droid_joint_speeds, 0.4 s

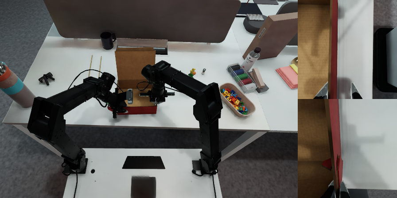R joints 39 116 98 -73 1 37, 298 -60 85, -3 0 -100, 4 -100 0, 5. L joints -22 89 59 -43 32 62, 262 96 81, 0 -57 -82, -100 -4 2, 22. Camera -182 -1 871, 54 -2 -84, 0 -100 3

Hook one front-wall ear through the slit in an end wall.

[0.00, 0.00, 0.01, -0.01, 0.00, 0.00, 1.00, 0.00, -0.06, 0.15, -0.22, 0.00, 0.01, 0.75]
